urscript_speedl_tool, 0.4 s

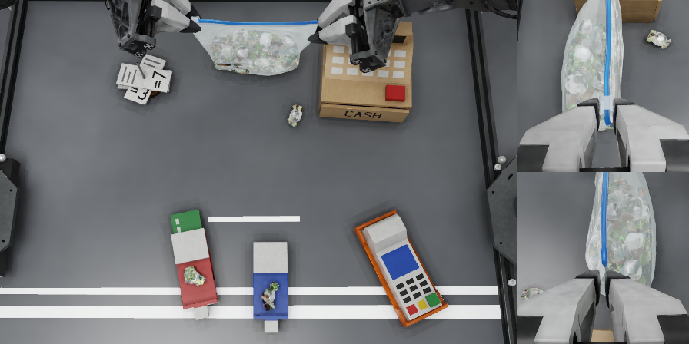R 80 696 423, -80 59 0, 0 -1 100, 3. L -103 674 432, 79 61 -2, -3 1 -100, 9. Camera 826, -1 96 28, 100 1 0

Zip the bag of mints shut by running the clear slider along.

speedl(in_tool([0.000, 0.001, 0.003, -0.01, -0.02, 0.01]), a=5) # right
rq_move(77) # right
speedl(in_tool([0.003, -0.002, 0.000, -0.01, 0.02, 0.00]), a=5) # left
rq_move(136) # left
